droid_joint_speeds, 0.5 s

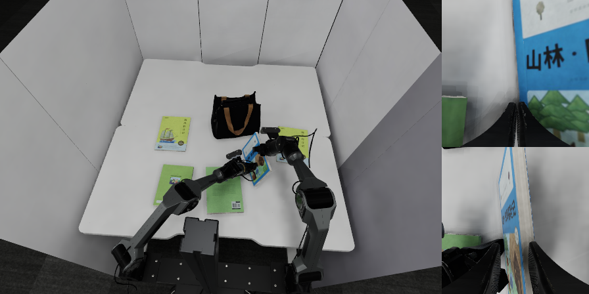R joints 12 115 -91 13 44 -6, 485 -175 158, 40 26 -88, 20 -96 -20, 22. L joints -44 150 -122 13 30 -70, 467 -118 14, 47 -34 -81, 17 -87 46, 0. Camera -127 -21 1084, 56 3 -83, 8 -100 1

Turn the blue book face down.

[0.33, 0.01, -0.03, -0.75, 0.02, 0.65, 0.71, 0.11, -0.48, 0.70, -0.01, -0.19, 0.09, 1.00]
